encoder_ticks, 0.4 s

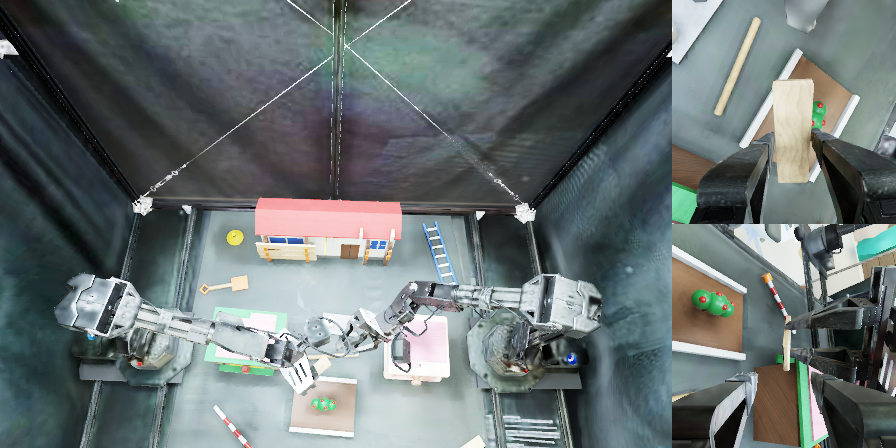R joints -19 -1 40 -87 -47 -10, -25 -31 166, -53 74 -42, 8 53 84, 37. L joints -9 -1 23 1 38 -45, -73 44 139, -8 -48 -87, -82 -47 33, 27. Camera -216 4 1238, 43 -1 -90, 2 -100 2
1836,2038,2504,1053,1511,1929,37,1942,2033,2308,2059,2476,1538,27

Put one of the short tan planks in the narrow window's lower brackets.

1801,2055,2490,1046,1438,1909,38,1947,2033,2296,2064,2471,1535,22
